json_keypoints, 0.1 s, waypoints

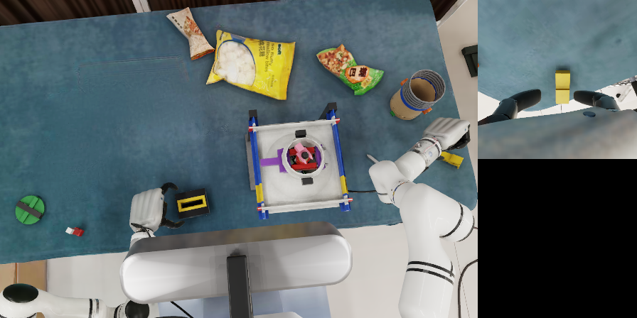R 405 -585 58, -30 -36 -88, 79 -61 -2, 39, tips 0 96 123, -13 130 148, -18 69 92, -34 75 80, -50 77 69. L 335 138 61, 6 -64 -76, 100 10 0, 82, tips 2 80 135, 15 151 146, 21 69 88, 37 74 78, 53 78 69. Camera 199 -6 1119, 22 -3 -97, -11 -99 0
{"right": {"points": [441.1, -542.4, 164.3, 381.9, -567.5, 58.8, 428.3, -603.4, 57.6], "thumb": [0.4, 96.4, 123.4], "index": [-12.6, 130.3, 147.5], "middle": [-17.9, 69.4, 92.4], "ring": [-34.4, 74.8, 80.5], "little": [-50.5, 76.9, 68.9]}, "left": {"points": [327.9, 214.7, 152.1, 385.8, 142.4, 60.5, 284.7, 132.8, 60.5], "thumb": [1.8, 80.2, 134.9], "index": [15.3, 151.3, 146.3], "middle": [20.5, 68.8, 87.7], "ring": [37.1, 73.9, 77.9], "little": [53.2, 77.6, 69.1]}}

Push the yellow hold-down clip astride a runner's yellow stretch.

{"right": {"points": [442.6, -546.1, 153.3, 383.8, -572.1, 48.0, 429.2, -607.0, 46.8]}, "left": {"points": [328.5, 215.9, 152.5, 389.8, 144.3, 60.7, 282.6, 133.3, 61.0], "thumb": [1.7, 80.6, 134.7], "index": [15.3, 150.9, 146.4], "middle": [20.5, 68.8, 87.6]}}
